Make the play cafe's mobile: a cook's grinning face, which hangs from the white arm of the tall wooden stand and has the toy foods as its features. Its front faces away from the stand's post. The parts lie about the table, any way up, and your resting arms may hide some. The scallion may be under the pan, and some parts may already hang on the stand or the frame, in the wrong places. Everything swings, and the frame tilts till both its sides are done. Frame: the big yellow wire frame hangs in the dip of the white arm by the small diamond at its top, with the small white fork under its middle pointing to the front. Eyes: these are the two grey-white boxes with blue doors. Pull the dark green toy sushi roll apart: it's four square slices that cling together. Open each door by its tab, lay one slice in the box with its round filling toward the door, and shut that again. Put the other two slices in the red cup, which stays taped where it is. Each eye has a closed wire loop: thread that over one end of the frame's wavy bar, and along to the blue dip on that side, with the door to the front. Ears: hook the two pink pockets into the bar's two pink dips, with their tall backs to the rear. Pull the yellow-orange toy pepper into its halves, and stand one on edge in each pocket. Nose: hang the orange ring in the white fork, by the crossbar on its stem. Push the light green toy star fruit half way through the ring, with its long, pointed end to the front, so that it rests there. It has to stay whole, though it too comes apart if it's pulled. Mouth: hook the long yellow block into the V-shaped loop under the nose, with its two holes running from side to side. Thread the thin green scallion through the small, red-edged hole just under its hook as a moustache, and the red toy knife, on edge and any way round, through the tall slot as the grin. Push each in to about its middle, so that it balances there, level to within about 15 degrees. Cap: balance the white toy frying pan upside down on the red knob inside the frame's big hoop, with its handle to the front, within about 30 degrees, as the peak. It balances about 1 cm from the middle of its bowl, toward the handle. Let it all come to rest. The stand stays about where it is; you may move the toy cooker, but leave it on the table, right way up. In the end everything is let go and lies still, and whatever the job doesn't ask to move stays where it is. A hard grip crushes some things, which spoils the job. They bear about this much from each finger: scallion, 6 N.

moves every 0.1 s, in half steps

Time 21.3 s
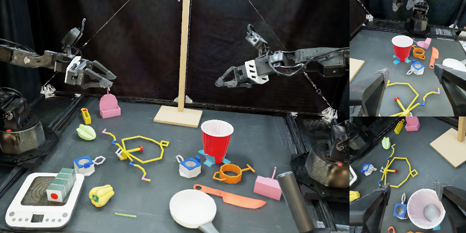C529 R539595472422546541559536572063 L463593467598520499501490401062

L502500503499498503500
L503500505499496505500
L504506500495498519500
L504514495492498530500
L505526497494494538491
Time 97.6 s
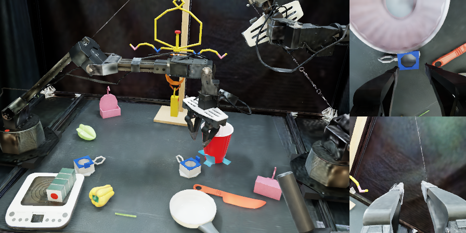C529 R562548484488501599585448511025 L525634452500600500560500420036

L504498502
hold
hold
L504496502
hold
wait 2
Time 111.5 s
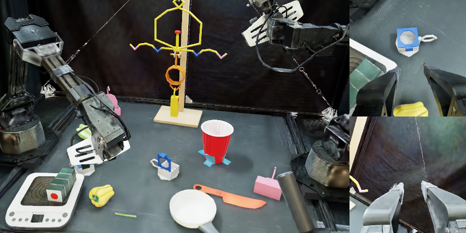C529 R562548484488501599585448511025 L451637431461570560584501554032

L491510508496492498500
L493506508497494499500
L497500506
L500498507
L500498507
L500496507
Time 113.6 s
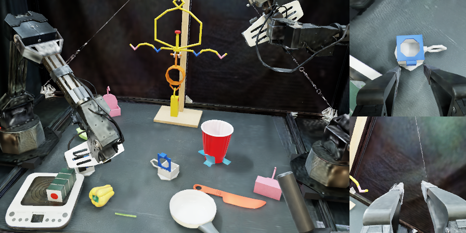C529 R562548484488501599585448511025 L445647439460571558583501556032

L493514511
L493514511
L494514510
L495510507
L499506505
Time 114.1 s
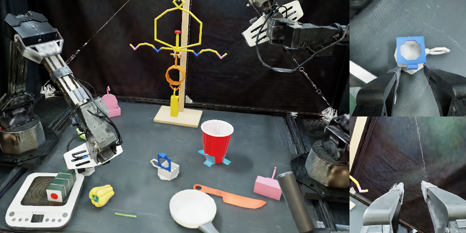C529 R562548484488501599585448511025 L444649441460571558583501556032

L499504503
hold
hold
L499502503501500502467
L499502503501500502467
L499502503500498500481
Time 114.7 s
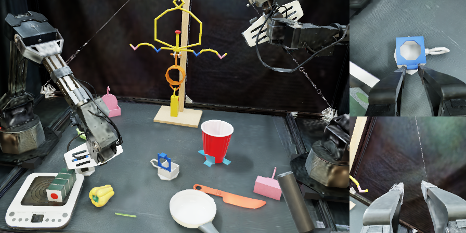C529 R562548484488501599585448511025 L444649441460571558583500556015

L498502501501500502485
L500502500500500500485
L500502500500500500485
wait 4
L509496504493500495490
L516492507484500488490
L527486510474500483490
L537482511466498478490
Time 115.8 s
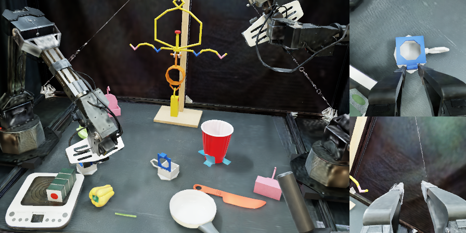C529 R562548484488501599585448511025 L447648443464579551582501557015

L538480513465500476490
L538480513465500476490
L538480513465502476490
L536480514465500476490
L535480517466500473490
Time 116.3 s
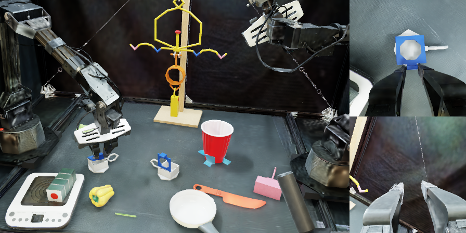C529 R562548484488501599585448511025 L454644446479594528582501557015

L533480518467500475490
L533482518467502475490
L533482518467500475490
L534484519467500475490
L534484519467500475490
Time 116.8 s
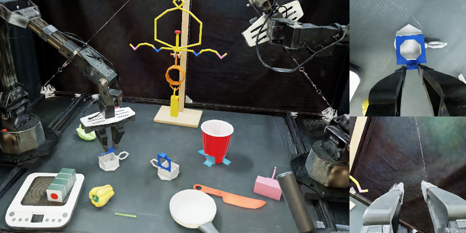C529 R562548484488501599585448511025 L461641451496600503583501556015

L534484519465500476490
L534486522465498476490
L535486524467498475490
L534488522467496475490
L534492522467496475490
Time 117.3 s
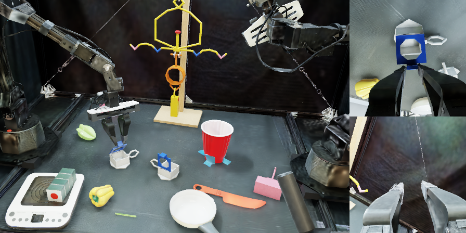C529 R562548484488501599585448511025 L467639455514596477584501555015

L532496523466496478490
L525498523466496478490
L518500522465496479490
L512500521465496479490
L508502521466496481490
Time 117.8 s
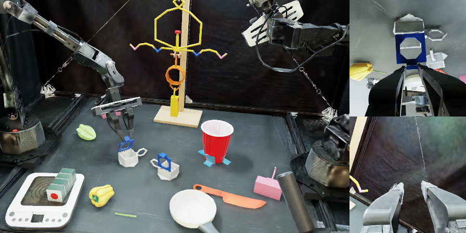C529 R562548484488501599585448511025 L471637460530584454584500555015

L501502518466496481490
L496504516466496481490
L493506516466496481490
L495506515468496481490
L496508509477496488490
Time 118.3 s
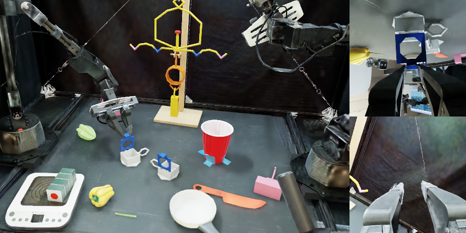C529 R562548484488501599585448511025 L471636464543564436583499555015

L493510508480498489490
L492512509480498489490
L493510508482500489490
L492508507486500492490
L496508505493500495490
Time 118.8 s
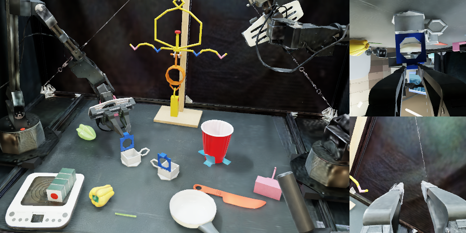C529 R562548484488501599585448511025 L470636465548551429583499556015

L497510502
L497510502
L498510501
L498510501
L498510501
L497510499
L498508501
L498508501
L498508501
L498508501
L498508501
L498508501
L498508501501500502519
L498508501501500502519
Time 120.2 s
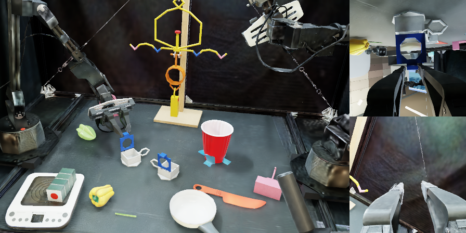C529 R562548484488501599585448511025 L469637466549551429583499556024

L498508501501500502515
hold
hold
L503496501
hold
L494484517501500497500
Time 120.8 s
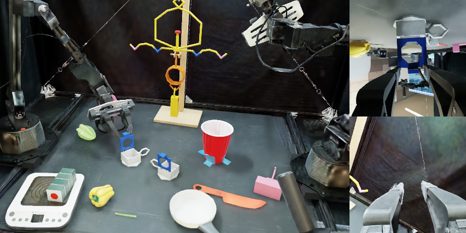C529 R562548484488501599585448511025 L469637466548551429583500556032

L485470534502500496500
L483472535
L490478527502500499500
L493486516
L495486515500500500500
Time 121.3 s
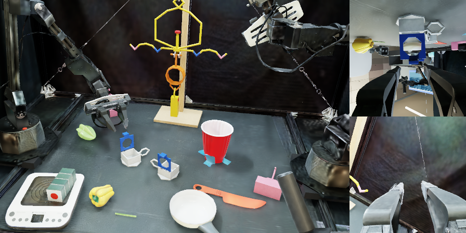C529 R562548484488501599585448511025 L465634470548550428583500555032

L495488512
L501490509
L504492507
L505492504
L506492506
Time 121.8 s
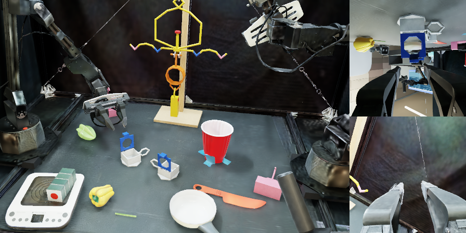C529 R562548484488501599585448511025 L464634471548550428583500556032

L506492506
L505494504
L504496502
hold
hold
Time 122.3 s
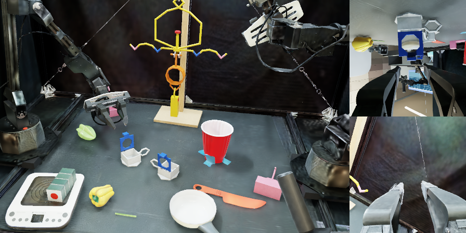C529 R562548484488501599585448511025 L465633472548551429583499556032

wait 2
L489486481507508505500
L480470461512518509500
L469462442519524510508
L462464434524526509508
L463472440521522509500
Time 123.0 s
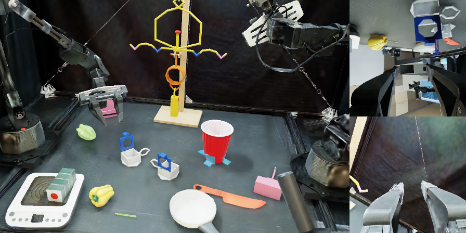C529 R562548484488501599585448511025 L460625463537562430589499545039

L464476438523524508506
L465474435525524507505
L471478443522522506500
L469482439522524506506
L467484436524526505506
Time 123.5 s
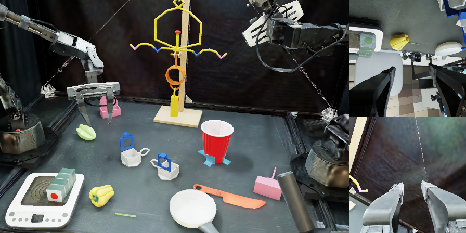C529 R562548484488501599585448511025 L452620450522574437595498530048

L471486443521524504500
L470492441524524505506
L468494437526524506506
L472496444521524504500
L474502443523526503500
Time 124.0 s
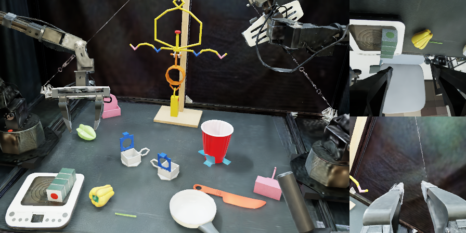C529 R562548484488501599585448511025 L445618437508585447599499513055

L471510443527526507500
L478510450522522506500
L478514446523524503500
L480518449526524501500
L481516451521524500500
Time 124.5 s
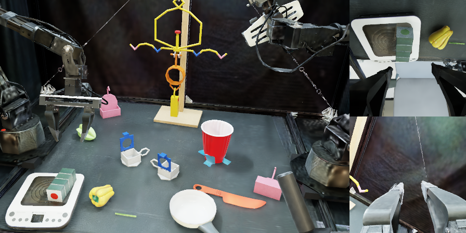C529 R562548484488501599585448511025 L438620426497593463600502496055

L486520460516520500500
L494524469513514499500
L494524469512512497500
L494522473511510498500
L497520479508508498500
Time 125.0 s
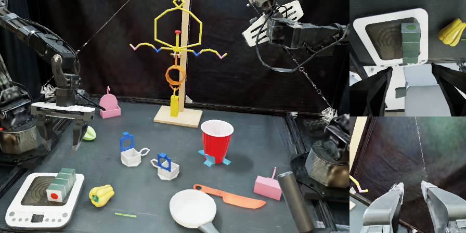C529 R562548484488501599585448511025 L435623420495596471599502487055

L502520483506506499500
L502520487503504498500
L503522489
L501524490
L498526492
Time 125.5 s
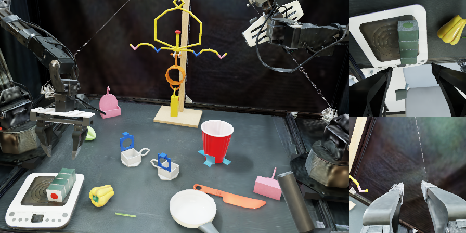C529 R562548484488501599585448511025 L436625417496596472599500486055

L495522496
L497516499
L496514500
L496512500
L496514500
L496512500
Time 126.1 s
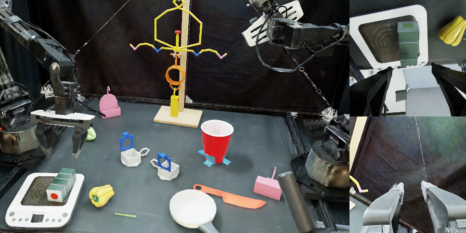C529 R562548484488501599585448511025 L436627417496596473599500486055

L497508499
L498506501
L498504501
hold
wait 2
L499520494
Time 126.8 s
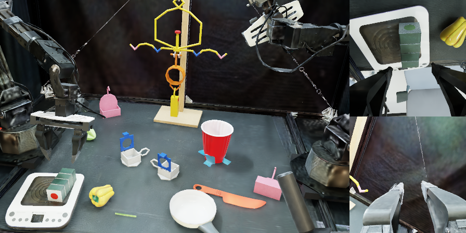C529 R562548484488501599585448511025 L435628417495596473599501486055

L499540487
L499532487
L500530488
L498530489
L501526490
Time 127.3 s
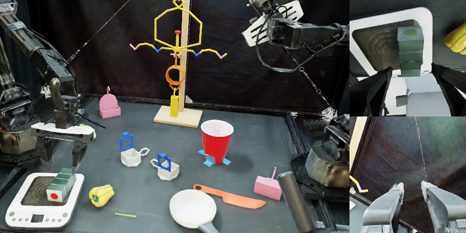C529 R562548484488501599585448511025 L435636415495596474599501486055

L500522493
L500520493
L499520494
L499516494
L500514496
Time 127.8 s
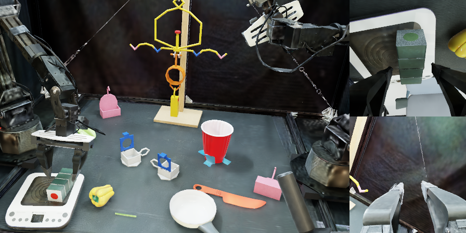C529 R562548484488501599585448511025 L435640414495596474599501486055

L500514496
L500516496502500499500
L499510498
L499504498
hold
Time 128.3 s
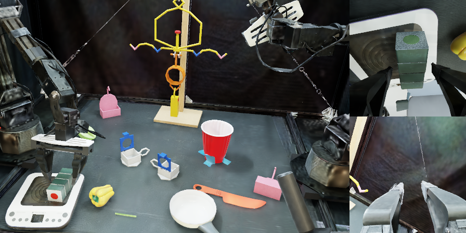C529 R562548484488501599585448511025 L435642413496597475599501485055

hold
hold
L500498500499500498460
L500498500499500498460
L500498500500500500460
L502498499500500500464
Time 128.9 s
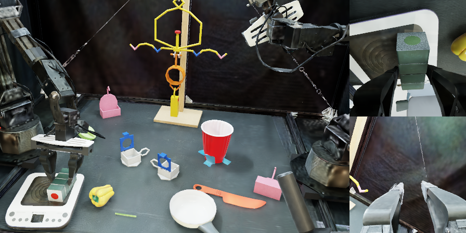C529 R562548484488501599585448511025 L435643413496597475599501485036

L502498499498500501464
L502498499499500498464
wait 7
R482516481493502504500 L503472498
R466534462485504506500 L507444496498500497490
R467528463487502505500 L509448495
R463530457482502506509 L516448495495500499490
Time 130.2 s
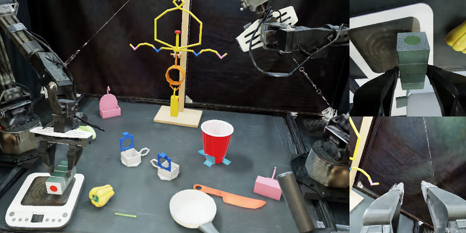C529 R557553480489507599586451513027 L435636413497596474599499485036

R462536450480504509509 L520446498494498501490
R456542440478506510506 L523438500492496502490
R457544437478506510507 L546456503485496502490
R457544437477508511506 L567476503477496504490
R458544436477506511500 L581492504474492508490
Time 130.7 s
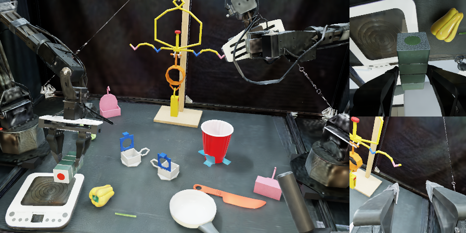C529 R548562468493522597590460515039 L442628414494593465599500485036

R458542436478506510506 L586498508473490506490
R459544434477506509506 L588500509471490503490
R459544434477508509500 L589500511470490501490
R460544435478508510506 L592496511470490501490
R460542435478508510506 L590492512469490502490
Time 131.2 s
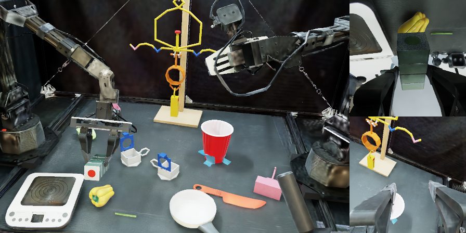C529 R539572455496537593594470516048 L460629416494584446600500490036

R462542434478506510500 L590488512469490502490
R462542434478506510506 L590486512468490500490
R464542433478506510505 L590482512469490499490
R464540433478506510500 L590480512469492499490
R464538433476506510506 L589480513469492499490
